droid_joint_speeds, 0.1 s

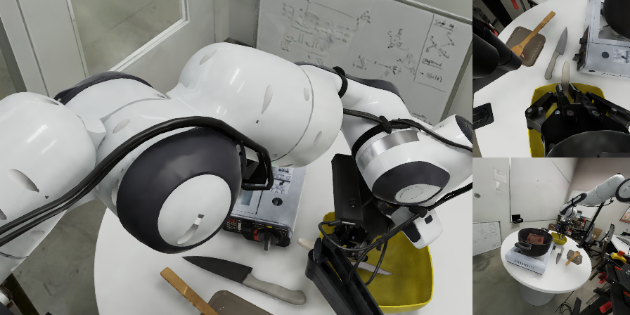R joints -12 64 -14 -68 27 104 24, 615 -171 101, -28 38 -88, 84 54 -4, 19. Camera 87 -369 941, 53 41 -74, 61 -79 0

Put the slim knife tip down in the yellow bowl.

[0.01, 0.00, -0.01, 0.01, 0.00, -0.01, 0.02, 0.52]
